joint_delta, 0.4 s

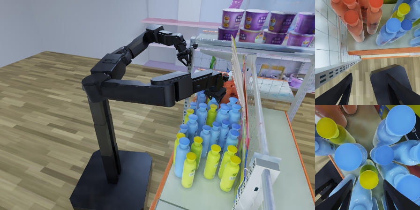R joints -102 22 103 -67 -104 3 66, 710 -74 218, 24 26 -94, 72 -69 -1, 51. L joints 117 -56 -99 115 104 41 -69, 560 238 300, 46 -14 -88, -29 -96 0, 54. Torso joints 40. Base. Camera 497 -962 770, -10 82 -56, 99 12 0

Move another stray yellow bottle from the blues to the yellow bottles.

R517500506499510498482501 L500500500500500500500502 B500500500
